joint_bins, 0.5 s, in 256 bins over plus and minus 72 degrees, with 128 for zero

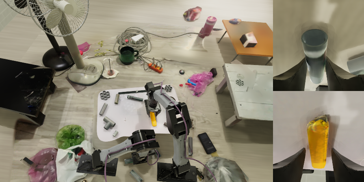R joints 24 124 93 -58 1 10, 341 -74 20, 1 -1 -100, 23 -97 1, 47. L joints -69 149 47 11 0 4, 79 25 -239, 0 0 -100, -96 -28 0, 31. Camera -110 21 985, 55 3 -84, 9 -100 2

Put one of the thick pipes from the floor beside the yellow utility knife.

127 112 124 127 129 128 166 128 114 119 126 128 128 0
